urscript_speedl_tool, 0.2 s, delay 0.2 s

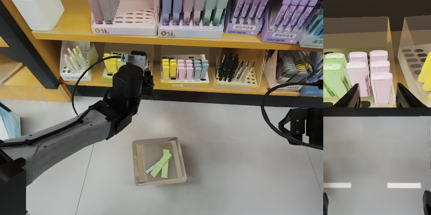R 312 369 181, 2 87 49, 100 1 -4, 98. L -68 469 434, 11 30 95, 99 0 -12, 37. Camera 678, 0 85 53, 100 0 0

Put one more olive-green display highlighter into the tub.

speedl(in_tool([0.000, 0.000, 0.000, 0.00, 0.00, 0.00]), a=5) # right
rq_move(0) # right
speedl(in_tool([0.003, -0.001, 0.015, 0.00, -0.01, 0.02]), a=5) # left
rq_move(156) # left
